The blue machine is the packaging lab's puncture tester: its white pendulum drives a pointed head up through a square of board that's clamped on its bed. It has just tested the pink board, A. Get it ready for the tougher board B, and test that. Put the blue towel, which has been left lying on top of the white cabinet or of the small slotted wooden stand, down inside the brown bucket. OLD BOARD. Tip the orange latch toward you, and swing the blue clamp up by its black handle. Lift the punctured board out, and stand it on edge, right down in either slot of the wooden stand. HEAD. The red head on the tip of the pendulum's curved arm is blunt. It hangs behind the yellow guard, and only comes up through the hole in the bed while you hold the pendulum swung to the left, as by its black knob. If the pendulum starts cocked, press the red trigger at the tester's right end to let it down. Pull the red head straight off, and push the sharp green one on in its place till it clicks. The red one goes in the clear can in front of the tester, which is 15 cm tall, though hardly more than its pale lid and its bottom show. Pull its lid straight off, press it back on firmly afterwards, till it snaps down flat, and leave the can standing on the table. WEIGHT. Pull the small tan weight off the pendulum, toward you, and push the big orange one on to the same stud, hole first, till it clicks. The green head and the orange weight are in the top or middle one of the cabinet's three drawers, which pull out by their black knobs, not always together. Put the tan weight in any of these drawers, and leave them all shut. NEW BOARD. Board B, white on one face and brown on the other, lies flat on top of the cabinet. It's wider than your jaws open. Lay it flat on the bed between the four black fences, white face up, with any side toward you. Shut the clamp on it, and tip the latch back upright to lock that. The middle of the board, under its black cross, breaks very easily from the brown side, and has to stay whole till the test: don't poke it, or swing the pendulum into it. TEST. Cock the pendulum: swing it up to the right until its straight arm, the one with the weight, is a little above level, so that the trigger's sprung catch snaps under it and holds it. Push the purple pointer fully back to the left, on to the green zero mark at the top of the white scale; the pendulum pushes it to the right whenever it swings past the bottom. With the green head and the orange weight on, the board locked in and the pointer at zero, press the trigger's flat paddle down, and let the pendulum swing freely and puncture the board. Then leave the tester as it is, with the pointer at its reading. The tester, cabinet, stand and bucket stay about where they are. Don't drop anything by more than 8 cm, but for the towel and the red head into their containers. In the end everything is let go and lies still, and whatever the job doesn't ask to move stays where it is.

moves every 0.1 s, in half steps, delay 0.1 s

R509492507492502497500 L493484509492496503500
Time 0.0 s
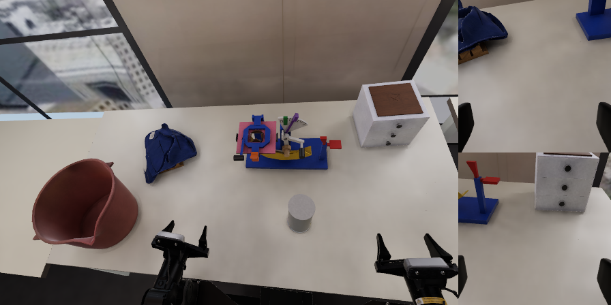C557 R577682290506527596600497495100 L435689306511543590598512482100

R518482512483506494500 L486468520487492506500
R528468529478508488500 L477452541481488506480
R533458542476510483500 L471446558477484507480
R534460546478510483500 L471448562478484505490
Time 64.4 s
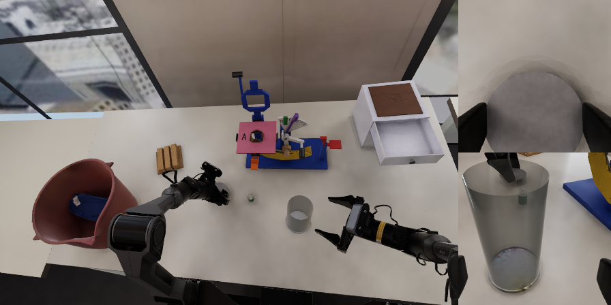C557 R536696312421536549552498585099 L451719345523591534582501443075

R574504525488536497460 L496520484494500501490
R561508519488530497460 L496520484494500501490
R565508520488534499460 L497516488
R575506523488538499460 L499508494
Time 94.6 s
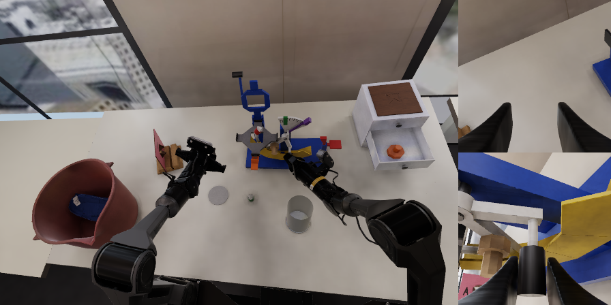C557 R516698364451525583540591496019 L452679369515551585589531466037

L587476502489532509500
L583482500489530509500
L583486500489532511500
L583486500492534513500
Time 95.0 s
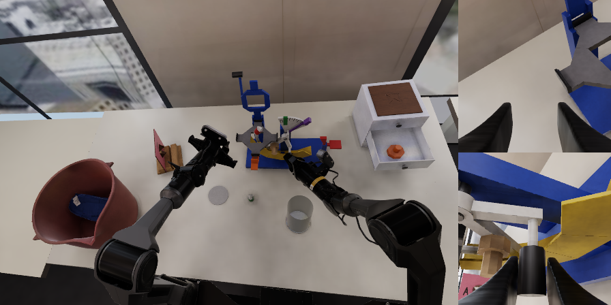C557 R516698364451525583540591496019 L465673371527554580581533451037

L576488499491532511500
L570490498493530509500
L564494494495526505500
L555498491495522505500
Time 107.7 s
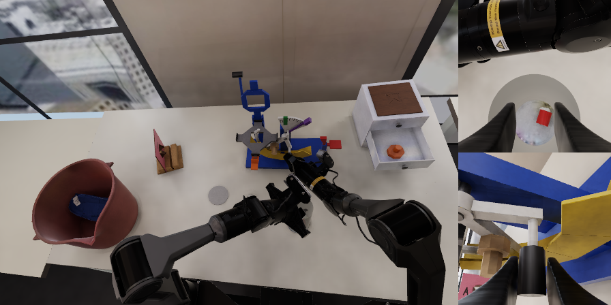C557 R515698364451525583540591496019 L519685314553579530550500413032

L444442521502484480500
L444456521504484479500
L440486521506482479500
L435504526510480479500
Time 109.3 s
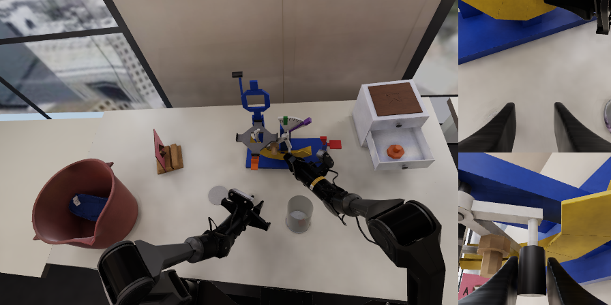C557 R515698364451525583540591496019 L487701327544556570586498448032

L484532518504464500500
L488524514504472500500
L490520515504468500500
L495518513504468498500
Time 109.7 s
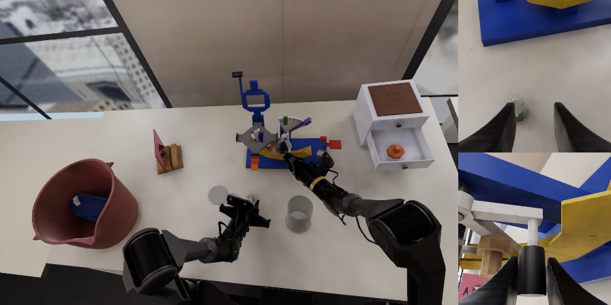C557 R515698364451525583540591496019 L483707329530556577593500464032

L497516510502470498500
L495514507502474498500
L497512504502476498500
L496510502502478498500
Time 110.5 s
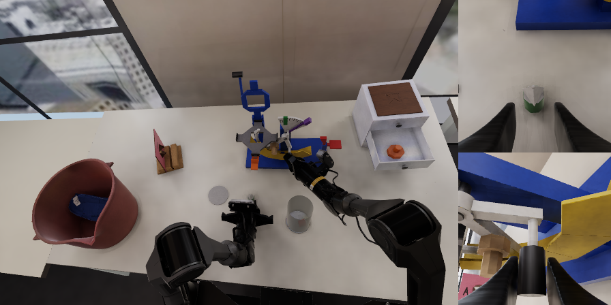C557 R515698364451525583540591496019 L480713330507555583600501491032

L504504500500490496500
L506500499
L506498501
L508496501
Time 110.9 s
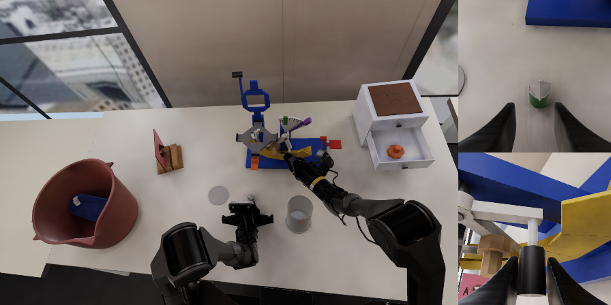C557 R515698364451525583540591496019 L479715330503555583600501496032

L508496501
L508496501
L508496501
L506498501
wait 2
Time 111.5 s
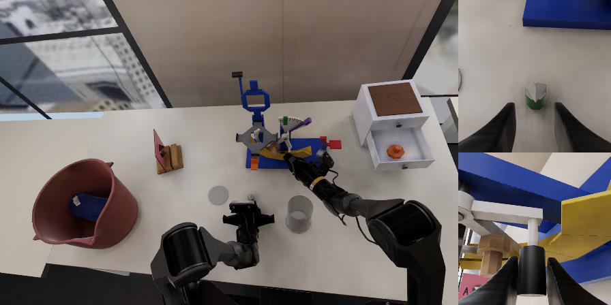C557 R515698364451525583540591496019 L480714330503555584600500496032

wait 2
L500510516
L498520532
L498526536
L500524534502502500500
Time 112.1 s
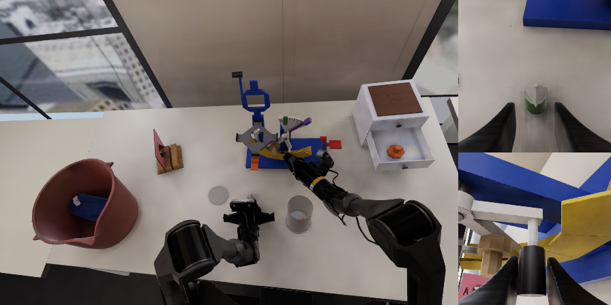C557 R515698364451525583540591496019 L479716332503555584600500497032

L503520526
L502514520
L502508516
L501506512
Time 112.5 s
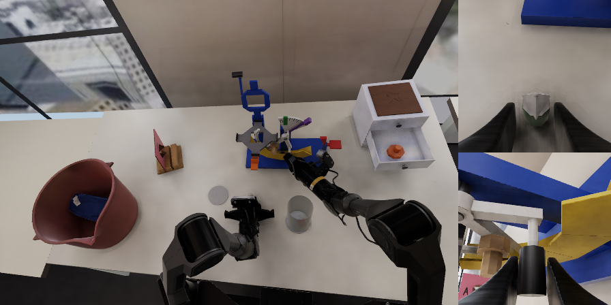C557 R515698364451525583540591496019 L480720336503554584600500496032

L499502510
L499500506
L499500506
L498498504
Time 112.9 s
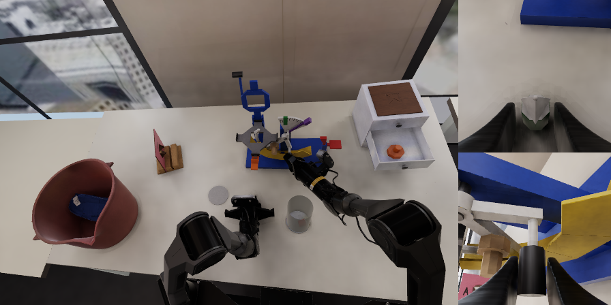C557 R515698364451525583540591496019 L480720337503554584600500496032

L498498504
hold
L500498502500500500468
L500500500500500500468
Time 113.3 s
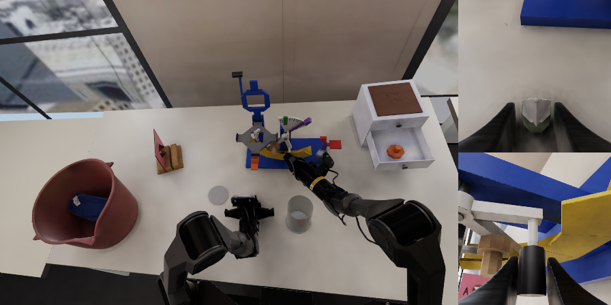C557 R515698364451525583540591496019 L480720337503554584600500496026

L500500500500500500481
L500500500500500500481
L500500500500500500481
L500476500
L500454500
L500438500
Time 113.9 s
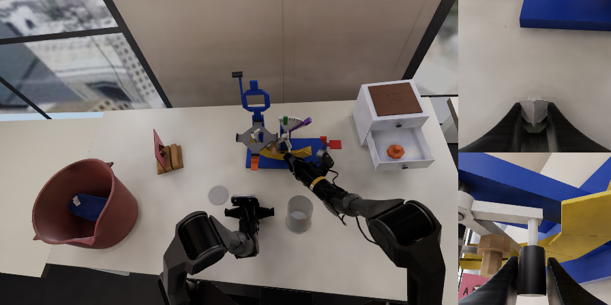C557 R515698364451525583540591496019 L480719337504554584600500496020

L498434498
L498458496
L498480496
L500494496
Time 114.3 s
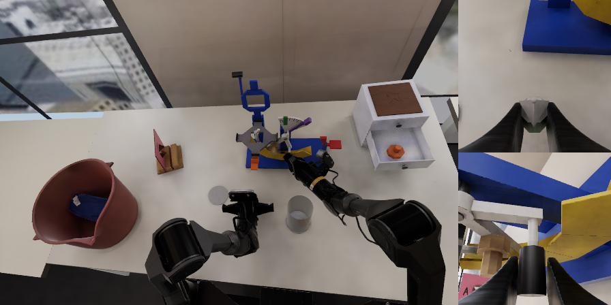C557 R515698364451525583540591496019 L480710338503553585600500496020

L502498496
L502496498
L502496498
hold
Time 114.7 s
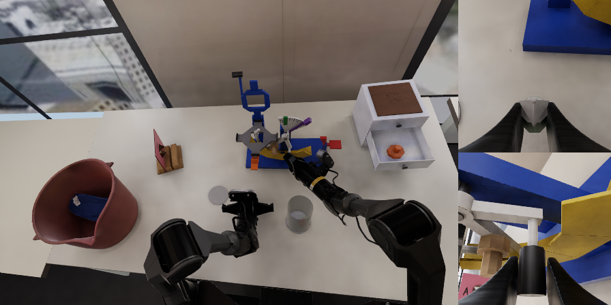C557 R515698364451525583540591496019 L480709337503554584600500496020

hold
hold
hold
hold
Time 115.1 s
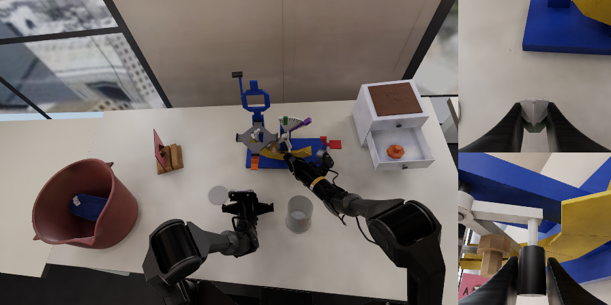C557 R515698364451525583540591496019 L480709337504554584600500496020

L499480506502508500490
L497462512502516498490
L488434518506528501490
L482420516511538507490
L477414511516544512490
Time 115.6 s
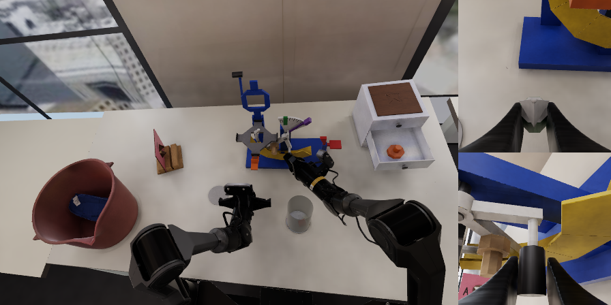C557 R515698364451525583540591496019 L479700340512552585599496488020

L477414507516546514490
L485420506514546518490
L493424507513546523490
L515430522505544526490
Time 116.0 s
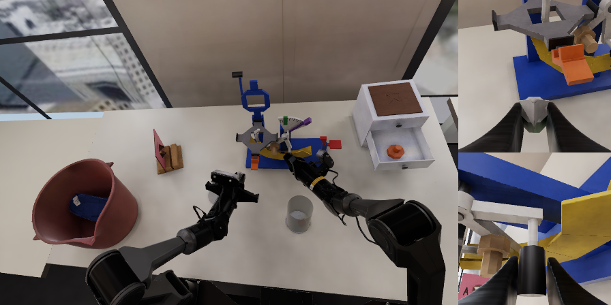C557 R515698364451525583540591496019 L476684343530545584594503465020

L533426540499544526490
L545438553495538527490
L547452555491532525490
L545472555487526526490
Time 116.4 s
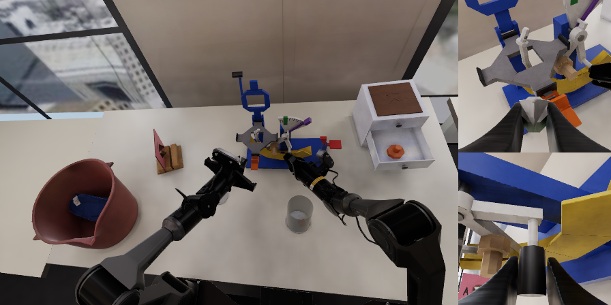C557 R515698364451525583540591496019 L481670350543548576582514445020

L543484557485522528490
L541490559483518528490
L537492558485514526490
L539496560485514528490
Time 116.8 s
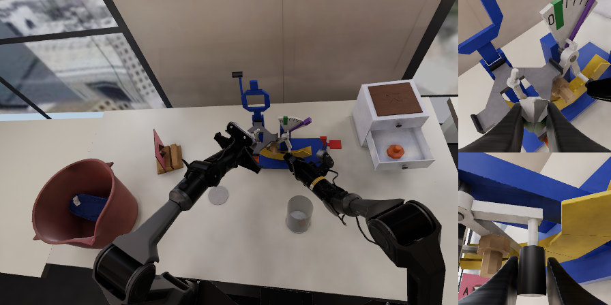C557 R515698364451525583540591496019 L489664360546558567571521433020

L539498558485514530490
L534502546487512528490
L527508539491510527490
L526512533493510527490
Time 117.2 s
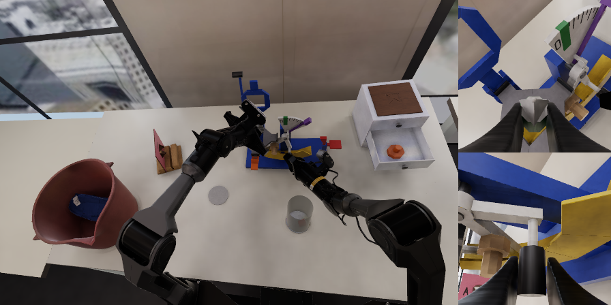C557 R515698364451525583540591496019 L495661370541568560562527426020

L524514529495508525490
L515518524495506523490
L509522521496506521490
L504522514498504514490
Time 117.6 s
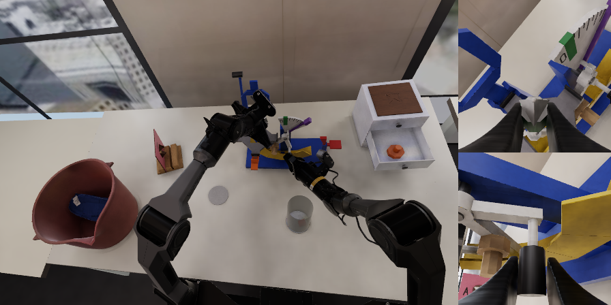C557 R515698364451525583540591496019 L498661375536574557555533423020

L501524508499504508490
L498526504499502506490
L497528504
L493532505
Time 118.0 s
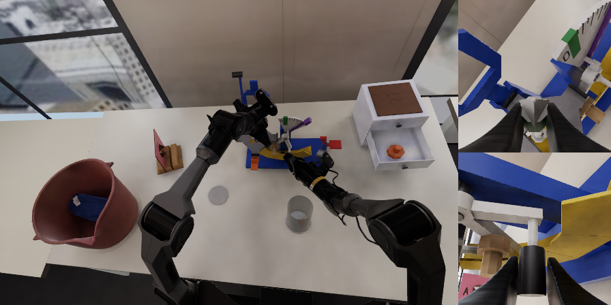C557 R515698364451525583540591496019 L498662376534576556552535422020

L493534507
L497528504
L497520506
L497516506
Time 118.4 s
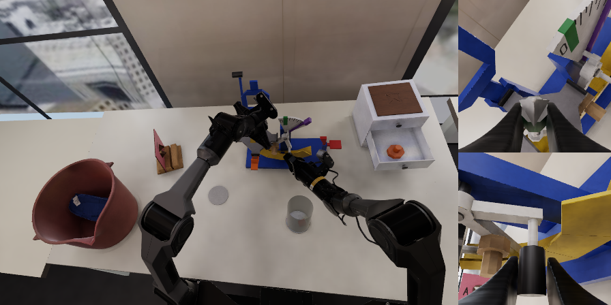C557 R515698364451525583540591496019 L498665376533576556551535422020

L497514504
L497514504
L497514504
L498514504
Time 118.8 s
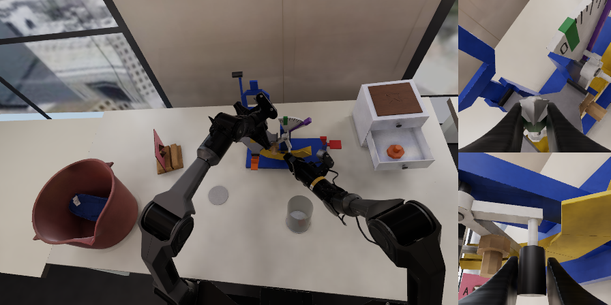C557 R515698364451525583540591496019 L498665376533576556551535422020

L498510504
L498508502
L500506500
hold
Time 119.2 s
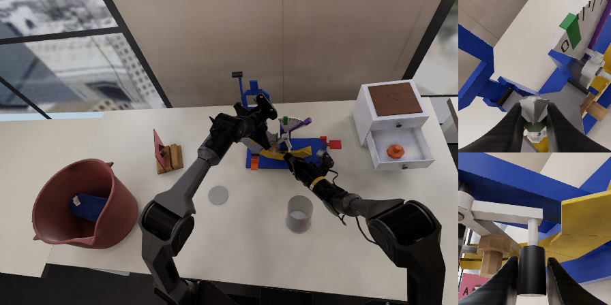C557 R515698364451525583540591496019 L498667376533576556552535422020

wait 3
L500502500
L498506500
L496508500
L496508500
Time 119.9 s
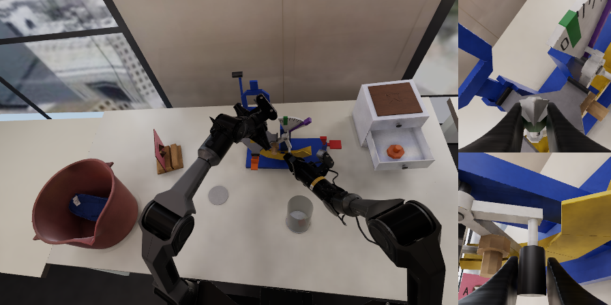C557 R515698364451525583540591496019 L498667376533577555551535422020

L494506501
L496504500
hold
L498496500
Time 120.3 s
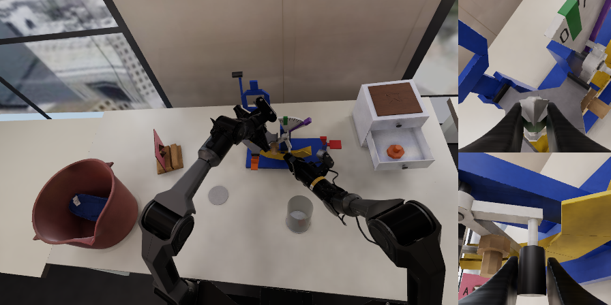C557 R515698364451525583540591496019 L497670376532577555551535422020

L498494500
L498494500
L498494500
L500494500
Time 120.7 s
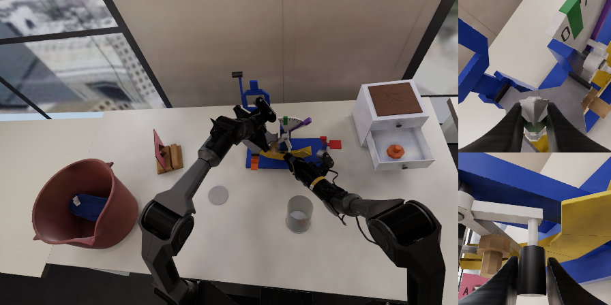C557 R515698364451525583540591496019 L497670377532577555551535422020

L500494498
L502494498
L502494498
L502496498
L502496498
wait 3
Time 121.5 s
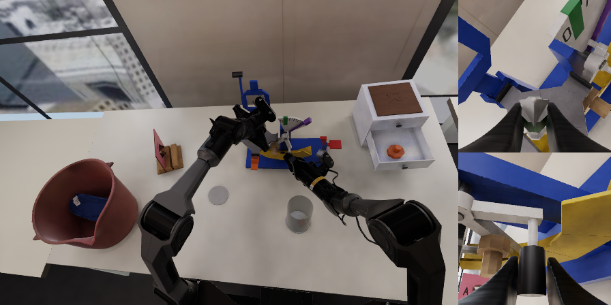C557 R515698364451525583540591496019 L497669376532577556551535422020

hold
R500506496498500498490 L498502500
R499514494496500497490 L498504500500502500490
R500514496 L496506500
R500512496 L494506503
R500512496 L494506503
R500512496 L494506503
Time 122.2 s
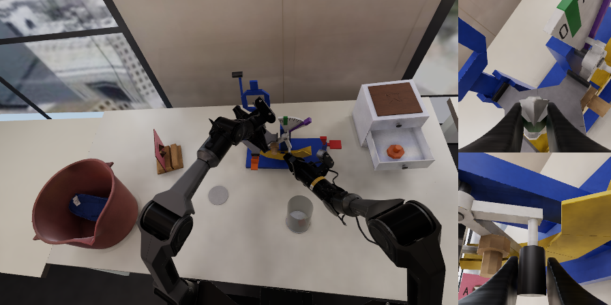C557 R515698364451525583540591496019 L496670376533577555551535421020

R500512496 L492508503
R500512496 L492508503
R500512496 L490512501
R499512494 L490516501
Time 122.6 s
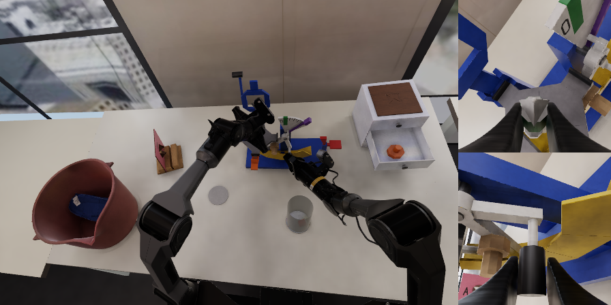C557 R515698364451525583540591496019 L496671376533576556551535421020

R500512496 L490518501
R500512496 L490518501496500500490
R500512496 L494514499
R500512496 L490520499
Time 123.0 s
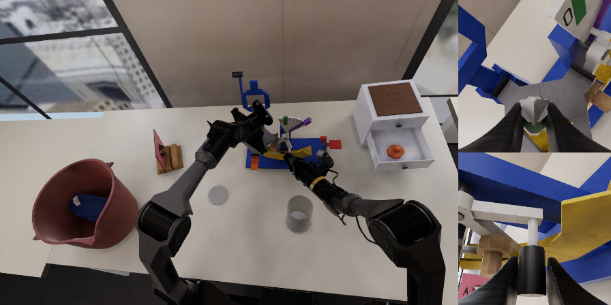C557 R515698364451525583540591496019 L495672377534576556551535421020

R500512496 L488524499497500504490
R500512496 L488526499495500505490
R500512496 L488524499495498505490
R500512496 L488524499495498505490
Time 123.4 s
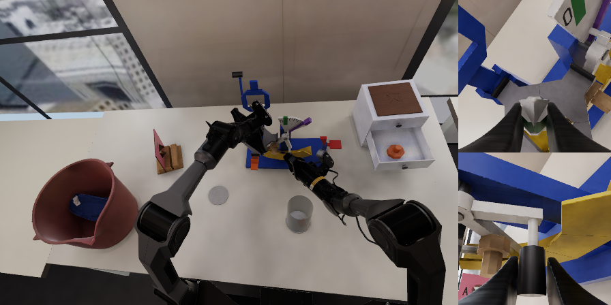C557 R516698364451525583541591496019 L495672377534575556551535421020

R500512496 L488524499495498505490
R500512496 L488524499495498505490
R500512496 L488524499495498505490
R500510496 L490522499495500505490
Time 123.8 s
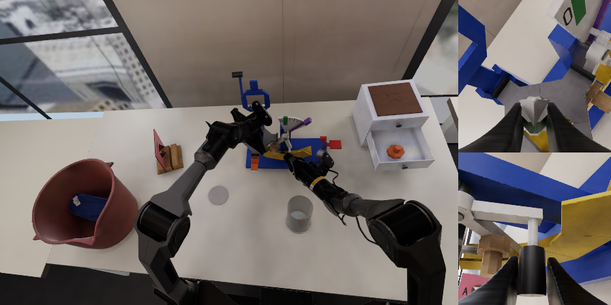C557 R516698364451525583541591496019 L495672377535575556551535421020

R500510496 L490522497495500505490
R500512496 L494514499495500505490
R500510496 L498508498
R500510496 L500508498
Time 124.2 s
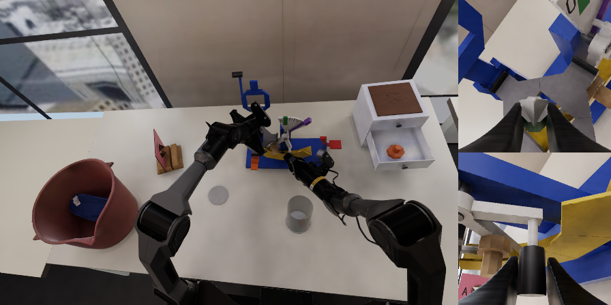C557 R516698364451525583541591496019 L493674377533576555551535421020

R500510496 L500504500
R500510496
R498512496
R500512496
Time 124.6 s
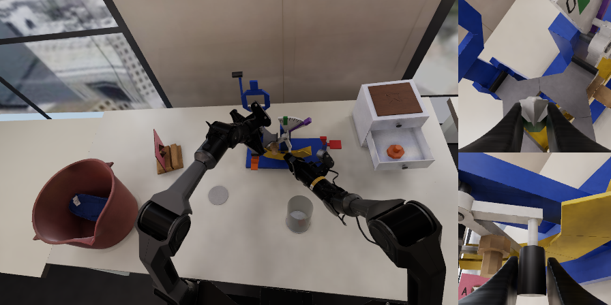C557 R516698364451526583541591496019 L493674377533577555551534421020

R500510496
R498510496
R498512496
R498510496
R498512496 L502500500502500500490
R498512496 L504498500
R498510496 L506496497502500498490
R498510496 L506496497
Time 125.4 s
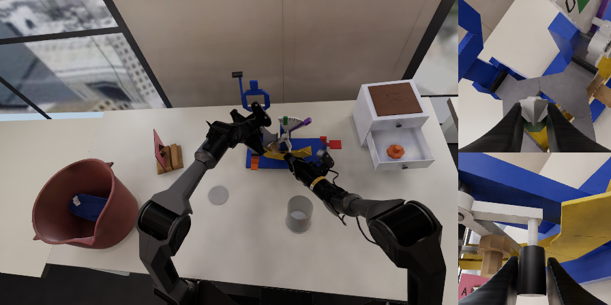C557 R516698364451526583541591496019 L493674377533577555550535421020

R498510496 L506496497502500498515
R498512496 L506496497502500498515
R498512496 L506496497502500498511
R498510496 L508484501505500495500
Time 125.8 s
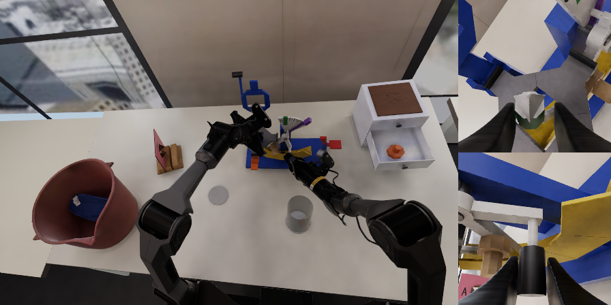C557 R516698364451526583541591496019 L493677376531579553550534420033

R498510496 L510474503507500493500
R498512496 L508474503507500493500
R498512496 L497456494507498493500
R498510496 L488440483505498495500
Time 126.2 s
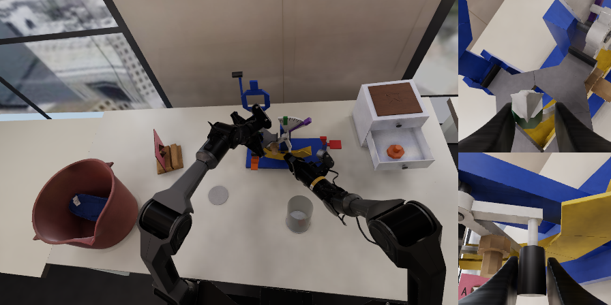C557 R516698364451526583541591496019 L493677376532579553550534420033

R498510496 L483438474
R498512496 L480448468
R498512496 L460486469490494501500
R498510496 L442520469484490502500
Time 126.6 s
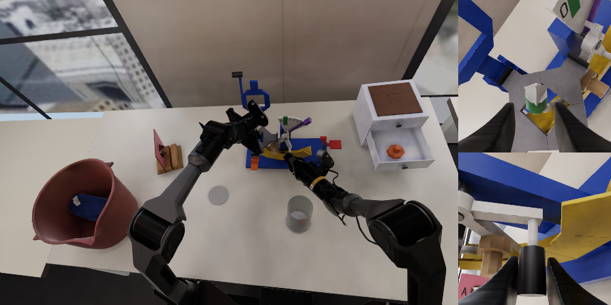C557 R516698364451526583541591496019 L491668373533577555551535421033

R500512496 L433546466478486503540
R500512496 L435556465478486501540
R498510496 L439556465478486501540
R498510496 L459536475484490498532
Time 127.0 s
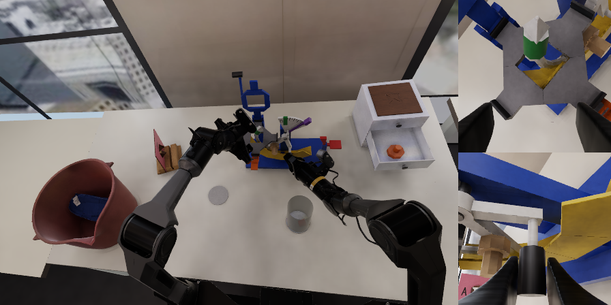C557 R516698364451526583541591496019 L480675367527583549556528422074

R498510496 L462534472486490498519
R500512496 L460540467486490498506
R500512496 L451550460483488496500
R498510496 L464534472490490497500
